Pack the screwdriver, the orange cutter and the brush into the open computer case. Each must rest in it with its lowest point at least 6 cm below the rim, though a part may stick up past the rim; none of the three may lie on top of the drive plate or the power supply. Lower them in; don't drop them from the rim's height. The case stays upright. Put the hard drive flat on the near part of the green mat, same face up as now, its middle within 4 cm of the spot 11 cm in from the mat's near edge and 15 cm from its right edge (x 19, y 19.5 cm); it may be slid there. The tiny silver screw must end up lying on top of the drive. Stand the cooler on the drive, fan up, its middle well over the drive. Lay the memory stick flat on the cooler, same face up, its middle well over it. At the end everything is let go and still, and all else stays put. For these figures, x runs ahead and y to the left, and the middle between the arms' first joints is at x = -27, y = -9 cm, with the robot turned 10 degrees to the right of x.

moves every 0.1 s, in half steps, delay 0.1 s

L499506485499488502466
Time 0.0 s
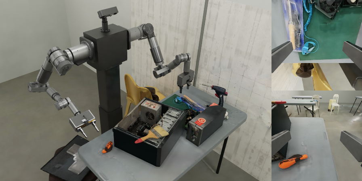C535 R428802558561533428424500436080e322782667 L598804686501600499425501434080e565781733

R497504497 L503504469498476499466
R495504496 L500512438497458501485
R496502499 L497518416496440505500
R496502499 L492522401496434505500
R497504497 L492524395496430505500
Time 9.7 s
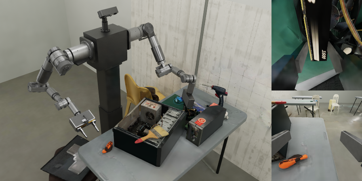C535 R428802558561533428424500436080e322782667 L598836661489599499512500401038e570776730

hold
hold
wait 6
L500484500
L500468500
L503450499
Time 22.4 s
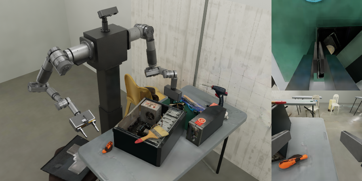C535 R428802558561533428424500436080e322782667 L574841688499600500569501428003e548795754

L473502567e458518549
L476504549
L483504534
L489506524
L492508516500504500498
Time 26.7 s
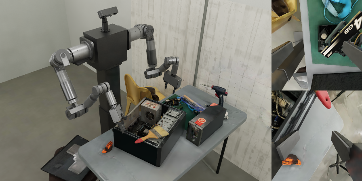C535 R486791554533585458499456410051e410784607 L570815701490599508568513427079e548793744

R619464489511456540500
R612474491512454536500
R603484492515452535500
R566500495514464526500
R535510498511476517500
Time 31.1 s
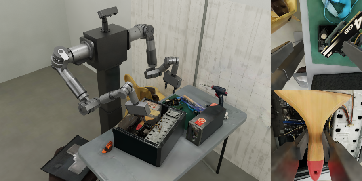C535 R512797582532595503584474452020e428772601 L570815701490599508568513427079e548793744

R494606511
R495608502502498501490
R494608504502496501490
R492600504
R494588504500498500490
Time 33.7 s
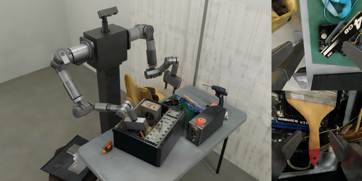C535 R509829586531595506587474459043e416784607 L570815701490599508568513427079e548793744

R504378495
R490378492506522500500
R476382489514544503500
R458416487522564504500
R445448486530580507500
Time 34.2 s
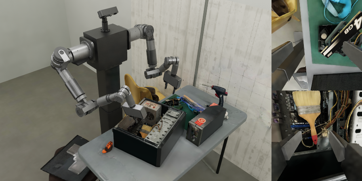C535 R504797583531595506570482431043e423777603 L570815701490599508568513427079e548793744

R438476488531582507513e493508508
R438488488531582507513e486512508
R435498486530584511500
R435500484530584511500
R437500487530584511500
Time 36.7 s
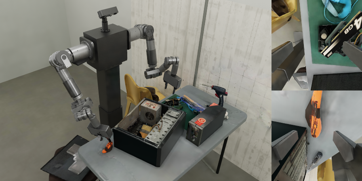C535 R447830571525595519411515543056e411790627 L570815701490599508568513427079e548793744

hold
hold
R506516500504496501495
R513530499507494503495
R513536500507494505500
R513536500506494502500e485506488
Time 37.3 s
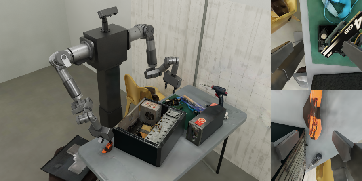C535 R449835572522595523409511541053e411790626 L570815701490599508568513427079e548793744

R511534506e480510497
R502532507
R503530510
R505526510
R504514508500500500461
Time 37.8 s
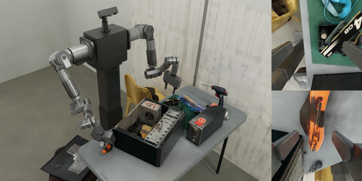C535 R450843572521595524409510539053e409791625 L570815701490599508568513427079e548793744

R501504503500500500461e488506498
R500500500500500500479e489504494
R496502499499500502479
R498500499499500502479
R500500500
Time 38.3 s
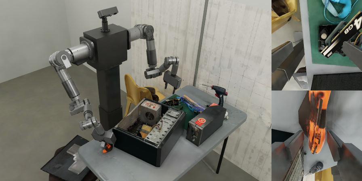C535 R451844573521595524409511539036e408791626 L570815701490599508568513427079e548793744

hold
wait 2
R495484496
R492466493
R493452489
R495444492
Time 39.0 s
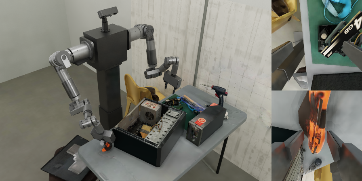C535 R450840573521594526408509539036e408791624 L570815701490599508568513427079e548793744

R491420490e500494466
R489400489e504488455
R486390486
R490382488
R492386486
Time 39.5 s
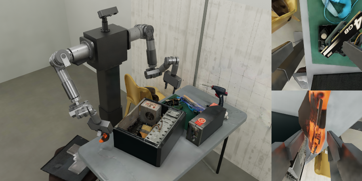C535 R446812572520594526408509538036e414785615 L570815701490599508568513427079e548793744

R490392486
R493420489
R510428514505500493490e631402532
R517458511503500493490e562448512
R512486502
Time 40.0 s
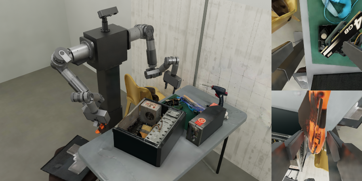C535 R444794570520595525408509538036e434771613 L570815701490599508568513427079e548793744

hold
hold
R515500510
R533500521501502503490
R562500540501504503490
R584500555502504501490
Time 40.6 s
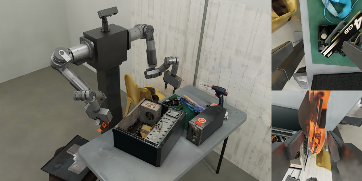C535 R449794572520595524409509541036e437768617 L570815701490599508568513427079e548793744

R599498567504502501490
R605498569503502503490
R600502565501502503490
R594502563500502504490
R594502563502502505490
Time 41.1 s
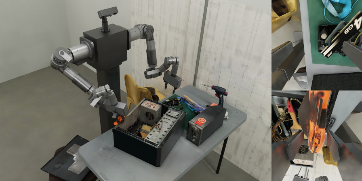C535 R476793589520595525412506547036e441768629 L570815701490599508568513427079e548793744

R597502562500502504490
R597506562500502504490e501502492
R597508562500502504490
R588524556500504504490
R581536552500504504490
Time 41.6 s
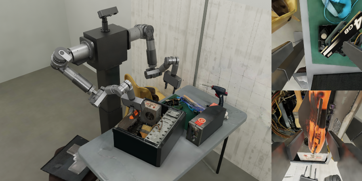C535 R505796607518595526415502552036e441768629 L570815701490599508568513427079e548793744

R568556547502504505490
R558572539502504505490
R540586530502504505490
R526594521502506505490
R512592513502506505490e479522482
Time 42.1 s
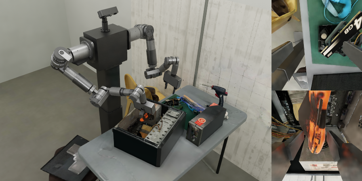C535 R520816616516595527417499556036e441769629 L570815701490599508568513427079e548793744

R501586509e476524472
R494566493499502504490
R494544498
R497532501
R497530501e489508479
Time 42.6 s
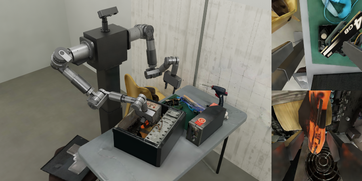C535 R521830617515595527419497558036e437772627 L570815701490599508568513427079e548793744

R499518502e491506478
R494510493
R500500496499500502515
R501500498500500500515
R500498500500500500505
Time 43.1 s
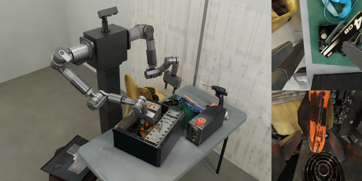C535 R520833618514595527418496558047e436773625 L570815701490599508568513427079e548793744

hold
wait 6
R500482500
R502464501
R503438499
R501420498e507488477
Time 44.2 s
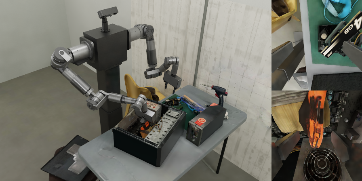C535 R519829617513595528418495558050e437773624 L570815701490599508568513427079e548793744

R495402502493502495500e502494477
R484392503487502495500
R467398515481504493500
R452404525476506491500
R430436540468510488500e461542513
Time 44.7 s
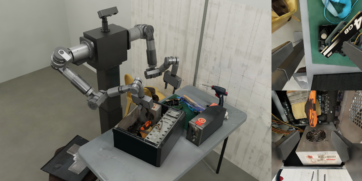C535 R514802620518597517421504561050e436773623 L570815701490599508568513427079e548793744

R416462548461514483500e444556513
R404500545458512482466
R405522550458512482466
R414558547466510487486
R430584540473506488500
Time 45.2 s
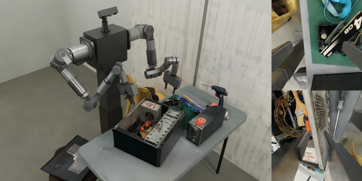C535 R492797632533592479432538563019e420787630 L570815701490599508568513427079e548793744

R447604527481504493500
R461616520490502498500
R473616509
R482610504
R487580500
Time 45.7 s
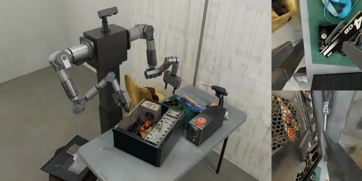C535 R483824638538586467438550560018e394799633 L570815701490599508568513427079e548793744

R492554499e467508513
R496526500e482504515
R494508504
hold
hold
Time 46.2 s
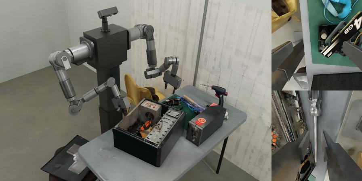C535 R482833638537587467437549560018e387801635 L570815701490599508568513427079e548793744

hold
R503512493498500499500
R507524486
R508530484
R508532484499498502500
R507528486
R509524488
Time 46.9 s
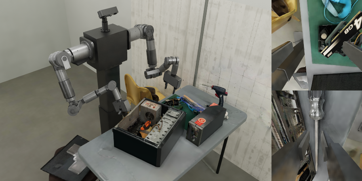C535 R484840634537587466437550559018e386801633 L570815701490599508568513427079e548793744

R508522490e493502508
R507520492e492502510
R501512498500500500482
R500504500500500500482
hold
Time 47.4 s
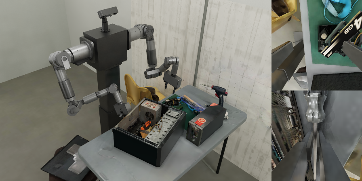C535 R486844632537586466436550559005e385801633 L570815701490599508568513427079e548793744

hold
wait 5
R494484504
R488468510
R493452508503502499496
R496442505
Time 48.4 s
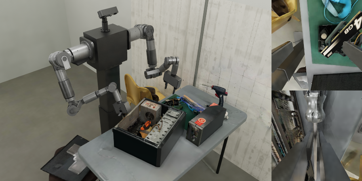C535 R483840633536587466436550559005e386801634 L570815701490599508568513427079e548793744

R501416503504502500496
R504394501506504500496e552488526
R508382501505506498496e568482530
R506380507508506496496
R507382503508506496496
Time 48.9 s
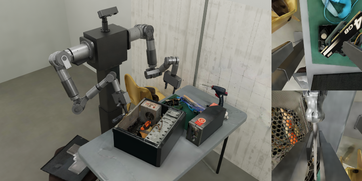C535 R482816634533589469438545564005e398798638 L570815701490599508568513427079e548793744

R509386499506506496496
R511414500
R510440502503502497496
R504470501
R504490500
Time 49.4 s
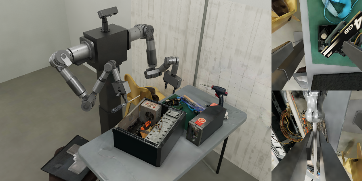C535 R483794634533590472441543568005e416790638 L570815701490599508568513427079e548793744

hold
hold
R511492489
R519482477501500503496
R543482452504502501496
R564484430504502501496
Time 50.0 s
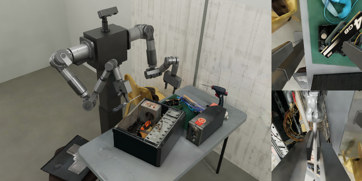C535 R488791628533590472441542569005e421787635 L570815701490599508568513427079e548793744

R571490418506502502496
R576492415506502502496
R575504413505504504496e535462434
R575514413506502502496e530462430
R565536417505502504496
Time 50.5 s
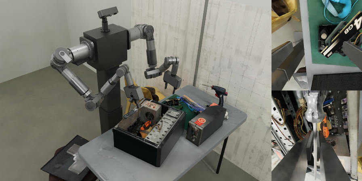C535 R507791609531592477441537571005e430780625 L570815701490599508568513427079e548793744

R556556431505504504496
R540574451507504505496
R526588465507502505496e486504475
R515598478505502504496e478514479
R504604482505502504496
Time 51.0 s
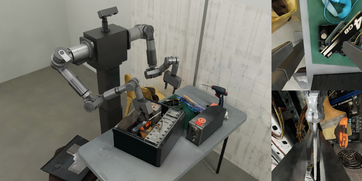C535 R520809595528594481442532575005e430777617 L570815701490599508568513427079e548793744

R500594494505502504496
R496584500505502504496
R496562500
R496542500
R497532501e490504488
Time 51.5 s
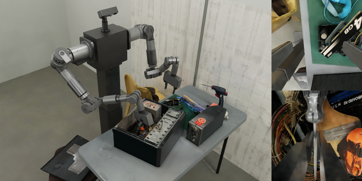C535 R520830593526595484442528577005e426781617 L570815701490599508568513427079e548793744

R497530501e491502484
R496516494
R498504499
R500502500499500502514
R500500500500500500514
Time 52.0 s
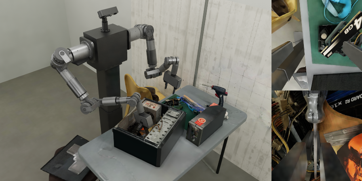C535 R520835594525595484442528576013e424782616 L570815701490599508568513427079e548793744

hold
hold
hold
hold
hold
